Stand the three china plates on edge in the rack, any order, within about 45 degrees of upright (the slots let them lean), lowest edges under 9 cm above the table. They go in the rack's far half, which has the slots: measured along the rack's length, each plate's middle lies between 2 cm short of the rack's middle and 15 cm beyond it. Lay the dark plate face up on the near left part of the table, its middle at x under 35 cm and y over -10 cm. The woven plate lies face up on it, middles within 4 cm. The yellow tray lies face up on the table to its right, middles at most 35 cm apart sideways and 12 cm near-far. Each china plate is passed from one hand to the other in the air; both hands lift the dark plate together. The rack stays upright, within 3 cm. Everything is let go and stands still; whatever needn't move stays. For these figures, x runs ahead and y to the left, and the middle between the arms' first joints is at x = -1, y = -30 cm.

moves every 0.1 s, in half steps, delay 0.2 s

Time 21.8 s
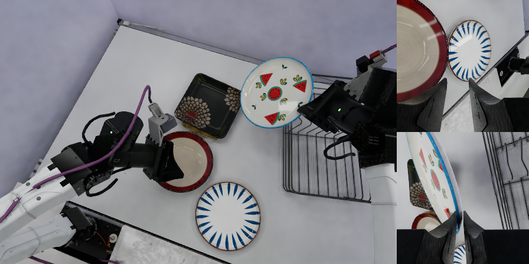C571 R567631315491569572584544468007 L490653276579561509555437445030

R603430507511516453494 L482534475529520526500
R608428503510518452494 L481536473529522528500
R613426499509518450494 L481538473534524528500
R596436501508516457494 L479534478529518526500
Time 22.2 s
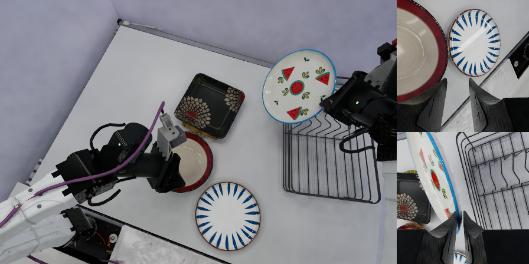C571 R580624316508568573590527465007 L492655271576565507549449429030

R602442499508518457494 L478534476531520527500
R603448496504520454494 L478536476534522530500
R611454494504520452494 L480540469540528532500
R619454493504522447494 L480540469544530533500
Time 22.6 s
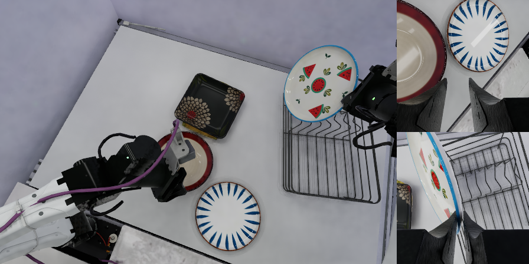C571 R589620316520567571592512463007 L493658266573568506542463417030

R622456489504524447494 L480542473544530533500
R624456489505524445494 L479544478547530534500
R624462489503526445494 L479546478547530534500
R622468485503526445494 L478548480547530536500
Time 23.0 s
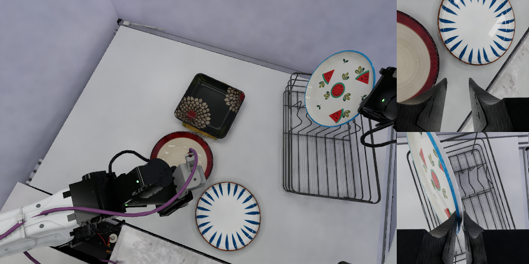C571 R601620314535566567591493459007 L495660258569572506527482405030

R619462476503526444494 L479546482549528535500
R619456471505528443494 L477544485549528535500
R595436474510524452494 L479540484551530535500
R572412480518520462494 L478538487550530533500
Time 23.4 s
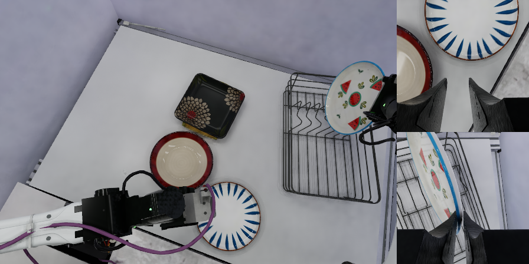C571 R613629312549565558586474457007 L496664251564577508509502400030

R559414474516520469494 L479538489552530532500
R546416481518518474494 L477538489552530532500
R541418483520516478494 L479536490553530534500
R537420484520516480494 L479534490554530531500
